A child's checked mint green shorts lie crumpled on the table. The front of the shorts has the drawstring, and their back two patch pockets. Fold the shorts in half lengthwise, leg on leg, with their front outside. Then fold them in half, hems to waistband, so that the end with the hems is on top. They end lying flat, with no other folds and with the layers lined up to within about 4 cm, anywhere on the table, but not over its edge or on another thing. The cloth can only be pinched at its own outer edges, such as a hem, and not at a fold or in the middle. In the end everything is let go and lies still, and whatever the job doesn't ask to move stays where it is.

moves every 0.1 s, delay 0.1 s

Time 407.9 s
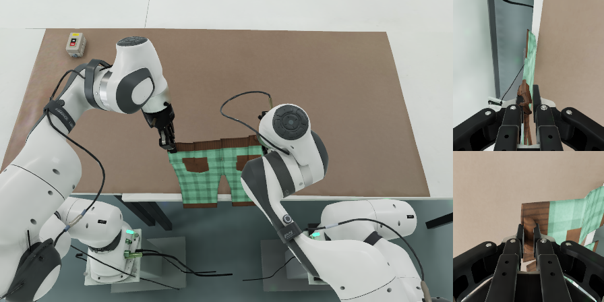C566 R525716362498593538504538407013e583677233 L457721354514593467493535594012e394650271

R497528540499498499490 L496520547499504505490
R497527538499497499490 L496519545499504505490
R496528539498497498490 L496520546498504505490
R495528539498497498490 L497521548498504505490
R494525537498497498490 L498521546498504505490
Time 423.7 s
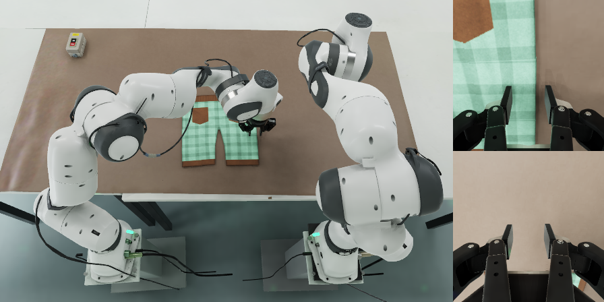C566 R583742412499600500506500400039e569647296 L525779395500600500600500501039e427666346

L508509505500496500461
L508508504499497500462
L507506503499498499477
L505504502499499499489
L502503500499500500489
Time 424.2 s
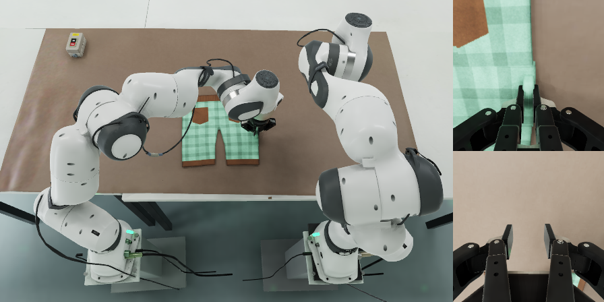C566 R583742412500600500506500400039e568647296 L527780396500600501600500504012e428668347

L500503498499500500489
L500503498
L499503497
L499503498
L499503498
L499503498
L499503498
L499503498
L499503497
L499503497
L499503497
L499503498
L499503498
L499503497
L499503497
L499503498
L499503498
L498503497
L496491498
L494480499
L491469499
L488458500
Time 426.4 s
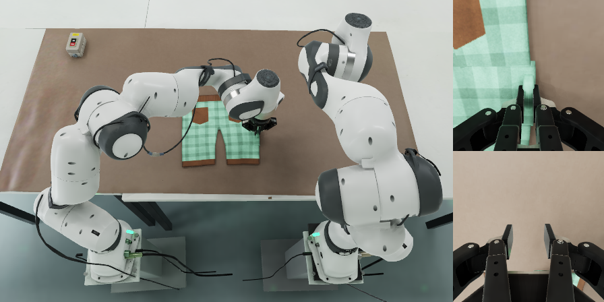C566 R583742412500600500506500400039e568648296 L528779397500600500600500504012e428668347

L480446500
L472437498
L463431494
L456429491
L447435488499502498490
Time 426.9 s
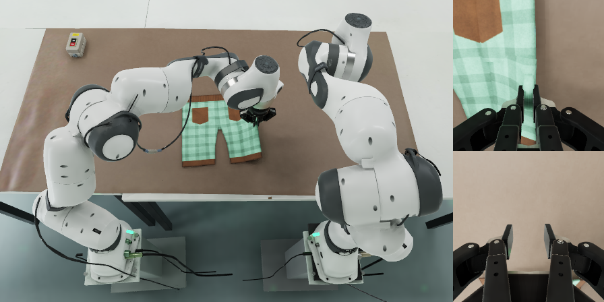C566 R583742412500600500506500400039e568648296 L524763400500600500600500506012e422662343

L440443486500503497490
L435453484500502496490
L434461483500502496490
L442469484501502496490
L444475485502501494490
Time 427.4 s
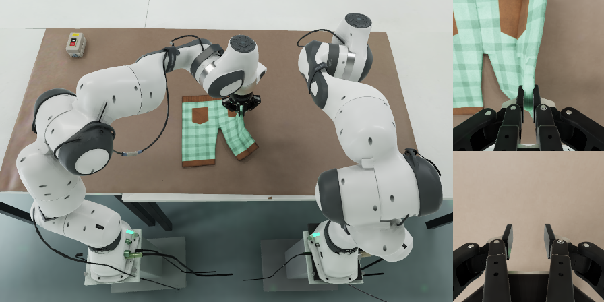C566 R583742412500600500506500400039e568648296 L507747400504600499600496505012e413652330

L444479485502501492490
L448482487502501492490
L443487489503500491490
L441490489504500489490
L446493489504500489490
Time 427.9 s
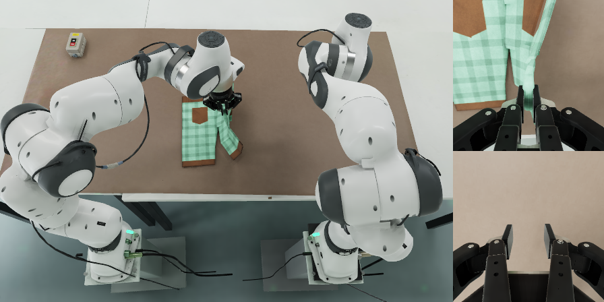C566 R583742412500600500506500400039e568648296 L493745398512599497599488504012e406646317

L444498489505499488490
L444502489505499486490
L449503489505499487490
L449508490505499486490
L452512490505499484490
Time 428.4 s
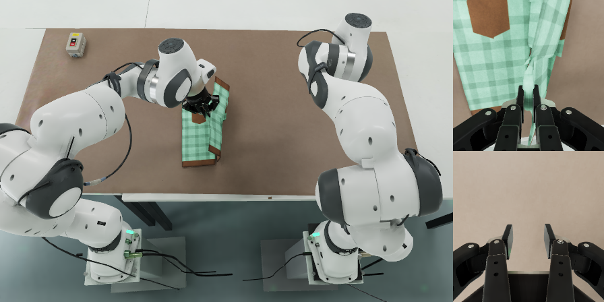C566 R583742412500600500506500400039e568648296 L477750398526596497596474504012e401644306

L458511490505499485490
L459514490506499484490
L464514489506499484490
L472508489506499487490
L476507490506498489490
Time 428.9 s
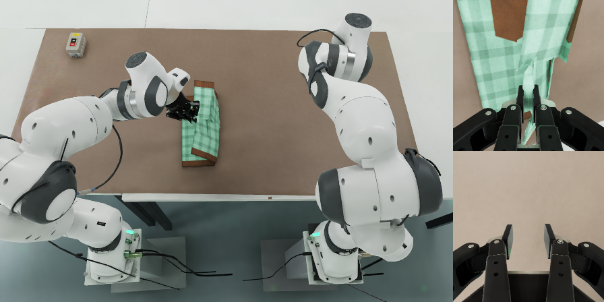C566 R583742412500600500506500400039e568648296 L466760397539592497592461504012e398644303

L481503491506498489490
L483502492506498489490
L485498493505498491490
L486497495505498492490
L488496496505498493490
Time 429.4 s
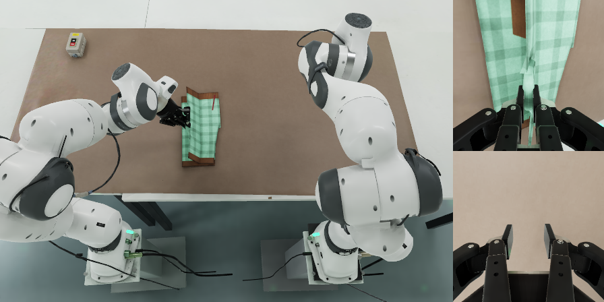C566 R583742412500600500506500400039e568648296 L461765396546589497589454504012e397644304

L489497496506499493490
L489498496505499493490
L490499497505498493490
L490500497505498493490
L491500498505498493490
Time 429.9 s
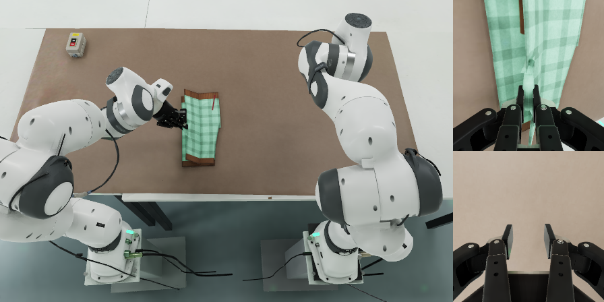C566 R583742412500600500506500400039e568648296 L459767395550586498586450504012e396643304

L492498498505498494533
L494497499505498495533
L495495500504498496533
L496494500504498496522
L496494500504498496510
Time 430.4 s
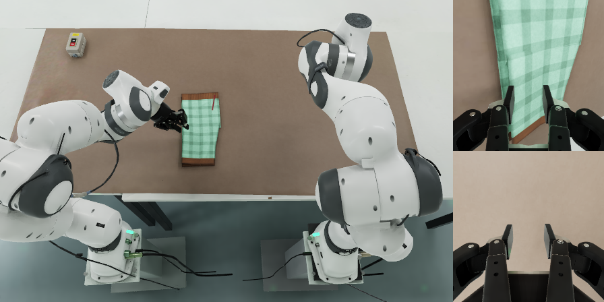C566 R583742412500600500506500400039e568648296 L458768395552586498586449504045e396643304

L496494500504498496500
L496494499504498497500
L497494498503499498500
L498493497502499498500
L499492497
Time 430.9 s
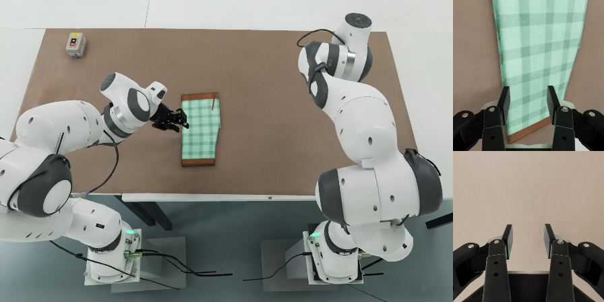C566 R583742412500600500506500400039e568648296 L457768396554584501584446504045e395643303

L499493497
L500495498
L500498498
hold
hold
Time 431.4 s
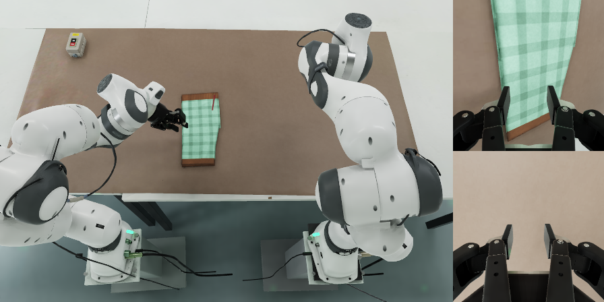C566 R583742412500600500506500400039e568648296 L456766395554584503584446503045e394643301

L501502500
L502501501
L502501501
L502501501
L502501501
L501501501
L501501501
L501501502
L501501502
L501501502
L497487502499498508500
L493473502498495516500
L491468501496489519495
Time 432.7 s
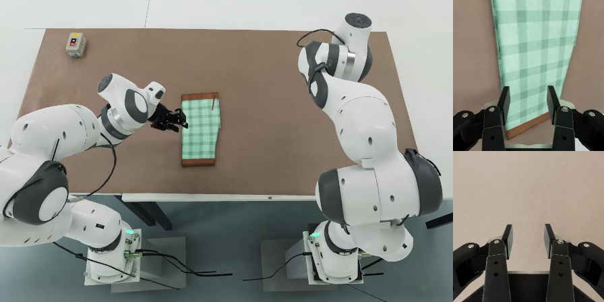C566 R583742412500600500506500400039e568648296 L457764395548588501587452507044e395643298

L490466500496483518495
L486475497496478514500
L483485496495476512500
L482492496495474511500
L482496497495474511500
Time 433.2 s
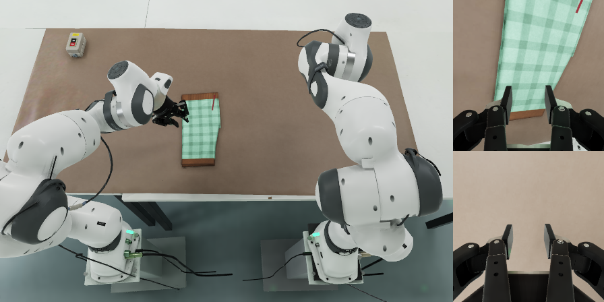C566 R583742412500600500506500400039e568648296 L457756395537593505588463531039e396644293

L483498497495473511500
L483497497495473510500
L483496497496473510500
L483495498496474510500
L483495498496473511500
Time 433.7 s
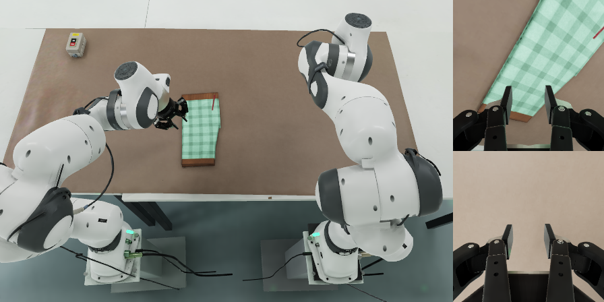C566 R583742412500600500506500400039e568648296 L456757394528596507574474562039e399645290

L483495499496473511500
L484497500496473511500
L484498500496473511500
L484499500496473511500
L484499501496473511500
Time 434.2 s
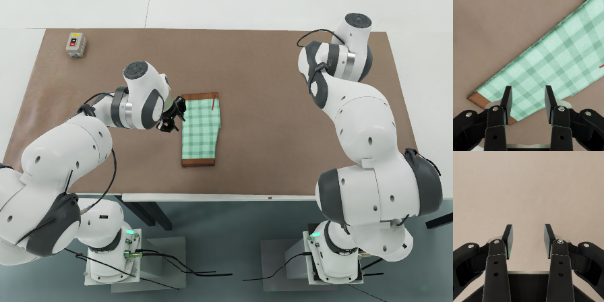C566 R583742412500600500506500400039e568648296 L455758393518598506550485585039e402645288

L484499501496473511500
L484500502496473510500
L485501502496473510500
L485501503495473511500
L486502503495474511500
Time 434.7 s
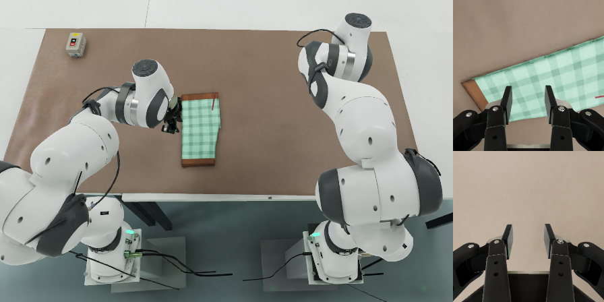C566 R583742412500600500506500400039e568648296 L452759392508600503516496599039e406646289

L488502504495474510500
L490503505497482508500
L491503506498489507500
L492503506499495505500
L492502506499497505500
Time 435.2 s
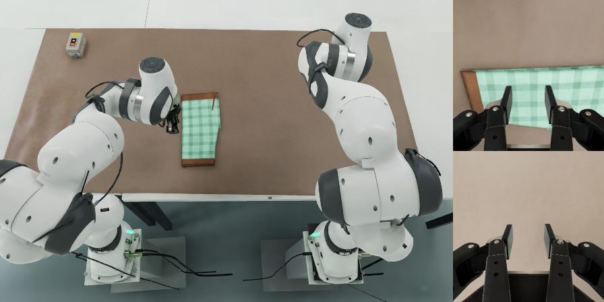C566 R583742412500600500506500400039e568648296 L452759392504600500498500600039e408646290

L492502506500498505500
L493501506500499505500
L495501505500500504500
L497501503
L498501502
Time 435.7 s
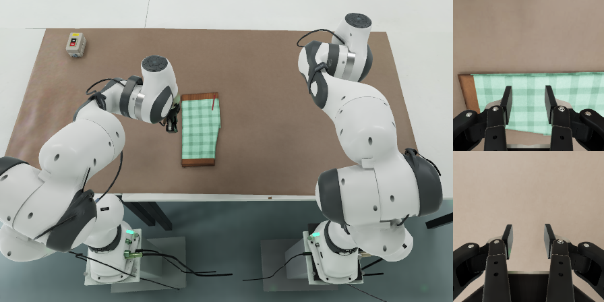C566 R583742412500600500506500400039e568648296 L450759393500600500497500600039e409646291

hold
hold
hold
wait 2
L509502488500499500500
L518506476
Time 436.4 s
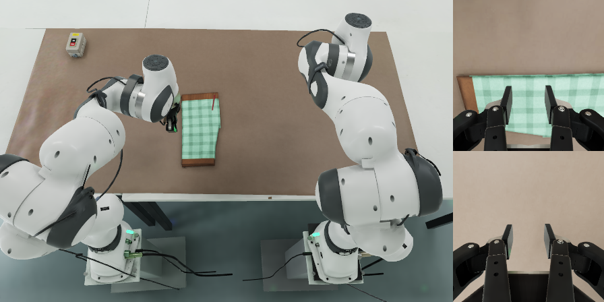C566 R583742412500600500506500400039e568648296 L450760393499600500496500600039e409646291

L526508466500498500500
L523507469
L523508466501498498500
L523508463501497497500
L525508459502497497500
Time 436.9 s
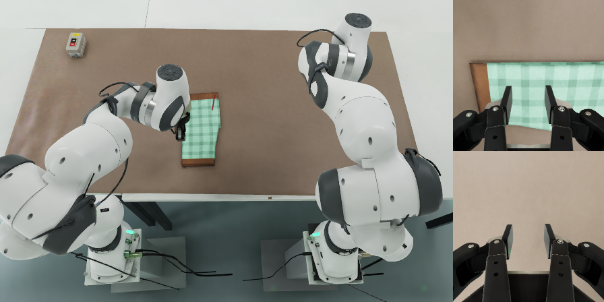C566 R583742412500600500506500400039e568648296 L460763382498600497496503600039e409646289

L518505467503497498500
L517505468504497498500
L518506467505497498500
L516507470505497498500
L515513471505498498500
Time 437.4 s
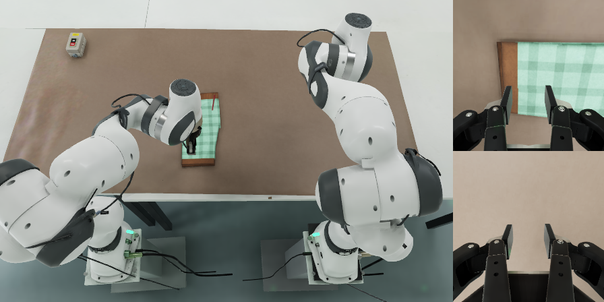C566 R583742412500600500506500400039e568648296 L468766371498600496495504600039e410647286

L512517475505498497500
L510518480505498497500
L505519486504498497500
L502519492504498497500
L500519495503498497500
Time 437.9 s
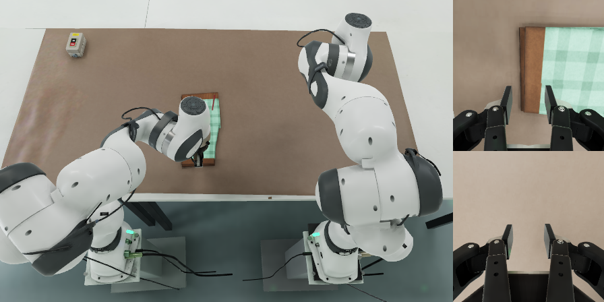C566 R583742412500600500506500400039e568648296 L472772365497600499495501600039e410647285

L500518497502498496500
L500515498501498496500
L500514499500497496500
L501514500500497496500
L501514500500497497500
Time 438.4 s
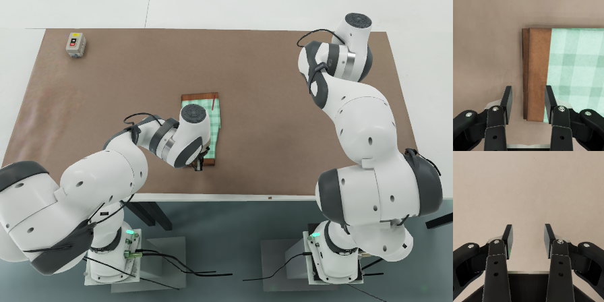C566 R583742412500600501506501400039e568648296 L472777364497600500495500600039e411647286

L500515500500498497500
L500514500500498497500
L499511501501498497500
L498508501501498498500
L498506501
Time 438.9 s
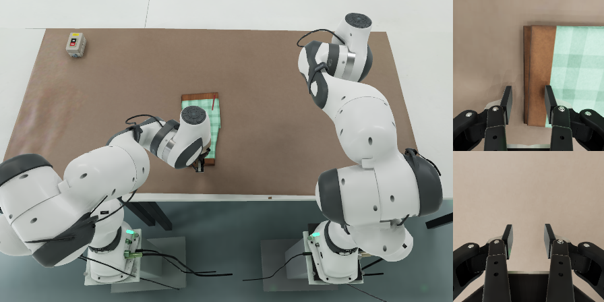C566 R583742412500600501506501400039e568648296 L473779363498600499494501600039e411647288

L497505502
L497505502
L497505501
L497504499
L497504498
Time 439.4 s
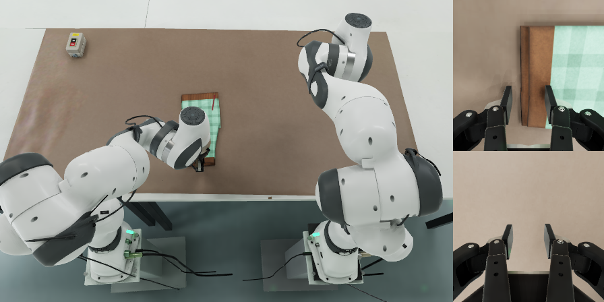C566 R583742412500600501506501400039e568648296 L473779365499600501493499600039e411647289

L497504497
L497504496
L497504496
L497504496
L497504496
L497500496
L497497496
L497497496
L497497496
L497497496499500500461
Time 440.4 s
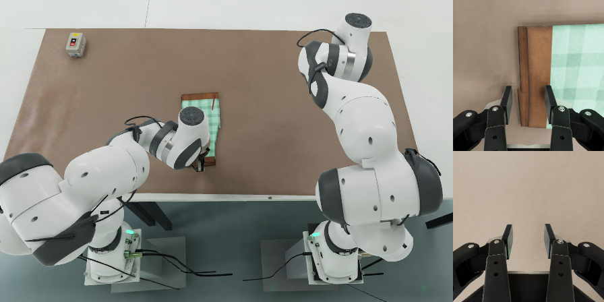C566 R583742412500600500506500400039e568648296 L473779365500600501493499600039e411647289

L497497496499500500461
L497497496499500500462
L496498494499501500477
L495499494499501501489
L495499494499501501489
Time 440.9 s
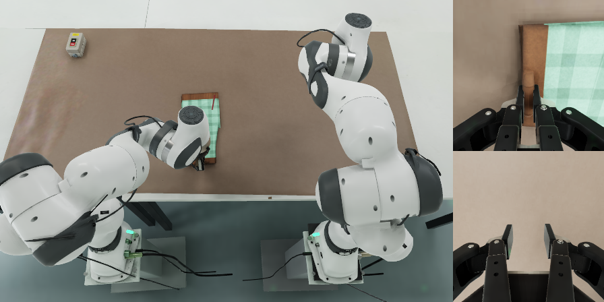C566 R583742412500600500506500400039e568648296 L474779365501600501492499600012e411647288

L495499494499502501489
L495499494
L495499495
L495499495
L495499495
L496487497
L496475498
L497464501
L501454506
L504441514503502500490
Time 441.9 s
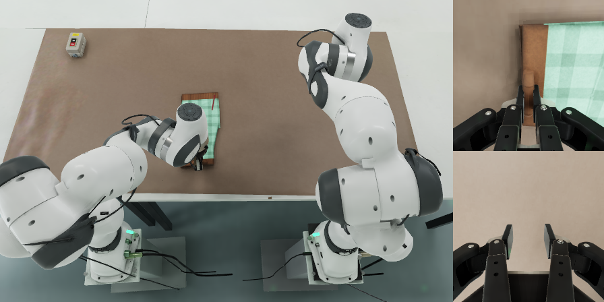C566 R583742412500600500506500400039e568648296 L472775364500600497491503600012e410647286

L504432519503502500490
L503427524503502499490
L501426527503503500490
L498431533502503500490
L495435539501503501490
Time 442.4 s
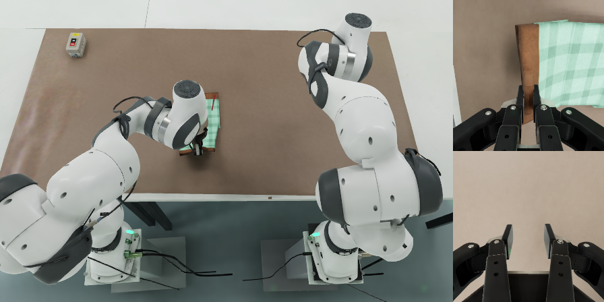C566 R583742412500600500506500400039e568648296 L474753372502600497491503600012e409648281

L492441547499503502490
L490445554498502502490
L492450558496503502490
L494455561494503501490
L496465562492503500490
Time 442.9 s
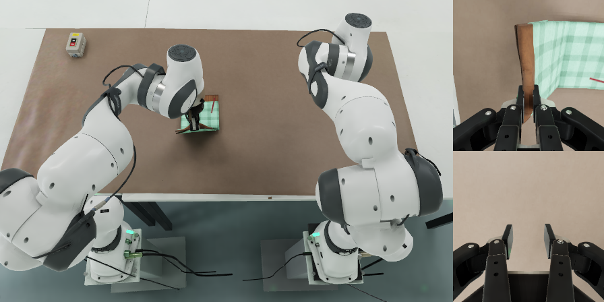C566 R583742412500600500506500400039e568648296 L471737386501600496491504600012e409647288

L496474563491502499490
L497482555492502499490
L497490555491501500490
L497494556491501501490
L497495551492500501490
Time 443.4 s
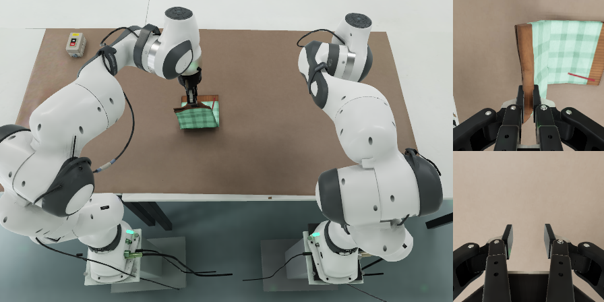C566 R583742412500600500506500400039e568648296 L470733402501599486494514599012e405646312

L498500554492499500490
L496505556491498500490
L496506551492498500490
L497514549491498500490
L497521548490499501490
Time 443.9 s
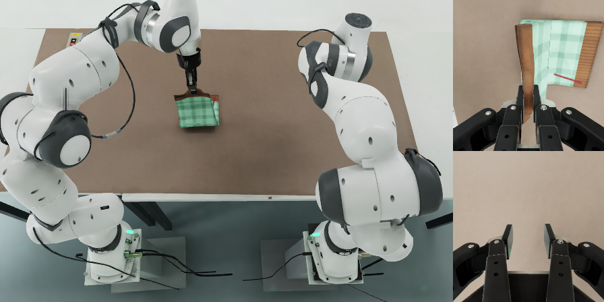C566 R583742412500600500506500400039e568648296 L469736416504597475495525597012e400652336

L496522543491499502490
L496527543490498502490
L495531544489498502490
L493529542491498503490
L493530540491498503490
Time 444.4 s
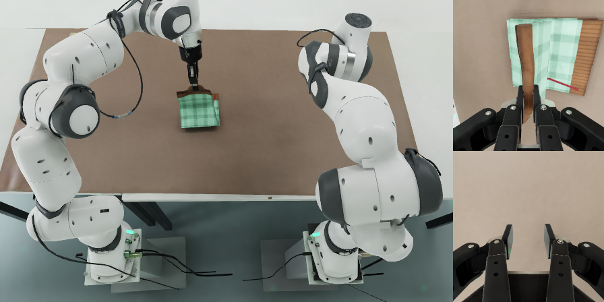C566 R583742412500600500506500400039e568648296 L470746426505592461497540592012e399665356

L493531538492498503490
L493532535492498503490
L492533533493498503490
L491535532493499503490
L490536532493499503490
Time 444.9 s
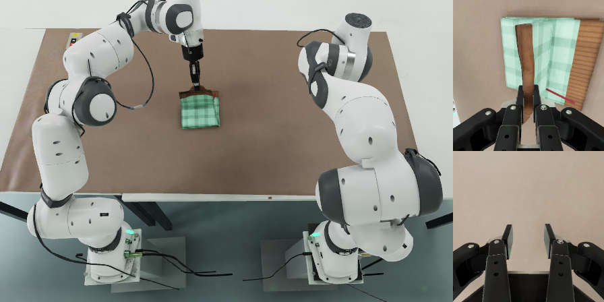C566 R583742412500600500506500400039e568648296 L470758432506586449496551586012e403680369

L490526528496499503533
L490519524499500503533
L490515521501500504533
L488512516502501504521
L487507515503501504510
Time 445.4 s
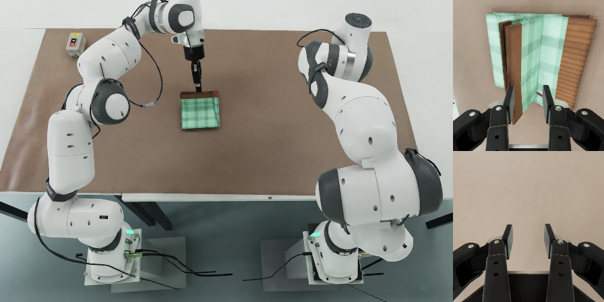C566 R583742412500600500506500400039e568648296 L471763436507582444495557582045e407691374

L486505514503501504500
L488503512503501504500
L492502509
L497501505
L500500502
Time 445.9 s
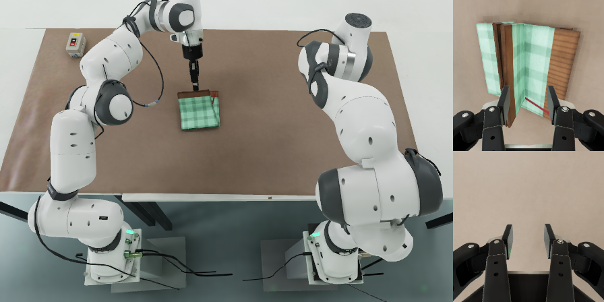C566 R583742412500600500506500400039e568648296 L468764439503584446494554584045e408693375

hold
hold
L499486503508500500500
L499473507516500501500
L497467508523500502495
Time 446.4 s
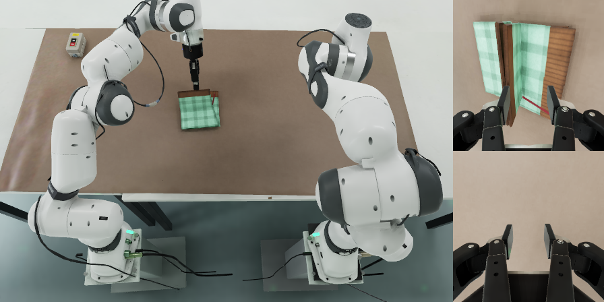C566 R583742412500600500506500400039e568648296 L469764442505586450494550586045e408690373

L492464503527501504495
L487474496528501506500
L483487491528500506500
L482501487524499506500
L481510485521498506500
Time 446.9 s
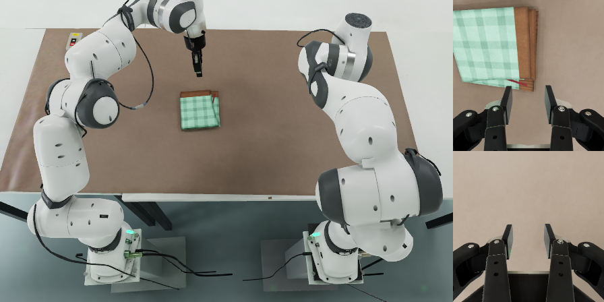C566 R583742412500600500506500400039e568648296 L471753449504598483496517598039e404673363

L481514486519497505500
L483513486514496504500
L484509485508495503500
L485505486504495502500
L486502489503495502500
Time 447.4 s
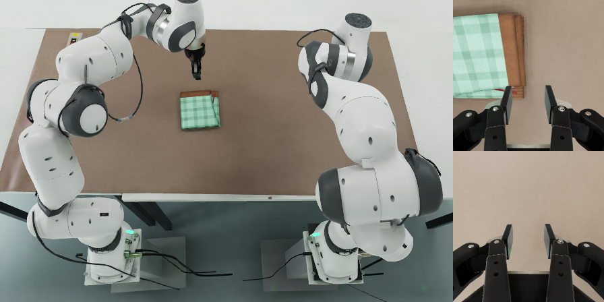C566 R583742412500600500506500400039e568648296 L470756448501600498498502600039e401663354

L487502491503495501500
L488502491502495501500
L489503488501496502500
L492505485499497502500
L497508485
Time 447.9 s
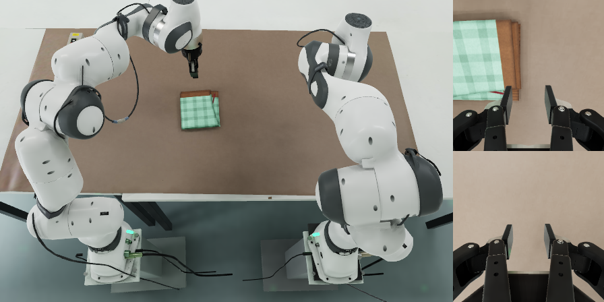C566 R583742412500600500506500400039e568648296 L467754449501600501493499600039e400661352

L500510488
L502509493
L502506498
L502502501
L502500503
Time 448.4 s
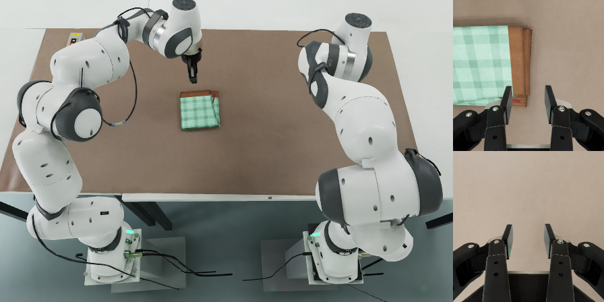C566 R583742412500600500506500400039e568648296 L466756446499600500492500600039e400660350

L502500503
L503500503
L503500502
L503500502
L503500502
L503500502
L503500502
L503501501
L503502500
L503502499
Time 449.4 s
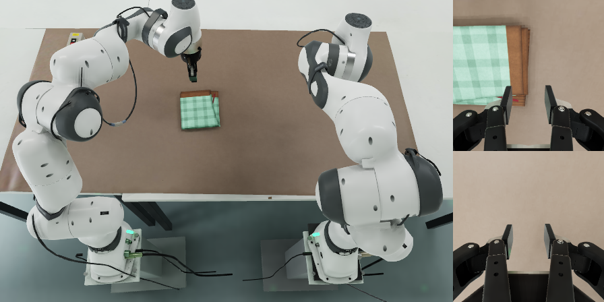C566 R583742412500600500506500400039e568648296 L466756446500600500492500600039e400660350

L502501499
hold
hold
hold
L500499498
